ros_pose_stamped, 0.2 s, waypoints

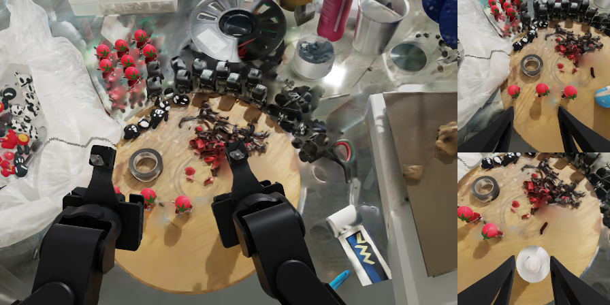R 424 51 116, 59 25 -77, 39 -92 -1, 39. L 401 221 152, 72 -6 -70, -9 -100 -1, 49. Camera 100 48 820, 50 3 -86, 5 -100 0
right_pose: {position: {x: 0.4237, y: 0.0508, z: 0.1155}, orientation: {x: -0.922, y: -0.186, z: -0.332, w: 0.071}}
right_gripper: {position: 0.0389}
left_pose: {position: {x: 0.4009, y: 0.2211, z: 0.1521}, orientation: {x: 0.920, y: -0.041, z: 0.390, w: 0.013}}
left_gripper: {position: 0.0491}

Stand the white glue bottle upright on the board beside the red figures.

right_gripper: {position: 0.0447}
left_pose: {position: {x: 0.4009, y: 0.2210, z: 0.1521}, orientation: {x: 0.920, y: -0.041, z: 0.390, w: 0.013}}
left_gripper: {position: 0.0496}
